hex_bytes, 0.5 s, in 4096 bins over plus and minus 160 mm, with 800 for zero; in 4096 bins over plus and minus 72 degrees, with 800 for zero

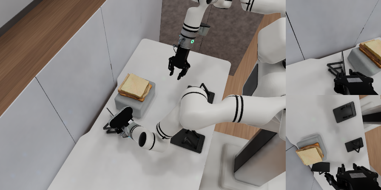R 134 709 612, -18 94 -29, 76 -6 -64, 33. L -106 899 490, -40 71 58, 74 -12 66, 24. Camera 1021, 0 81 58, 100 0 0

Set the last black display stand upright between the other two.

80080080080080080075280881C9D27FC7FC7F098C
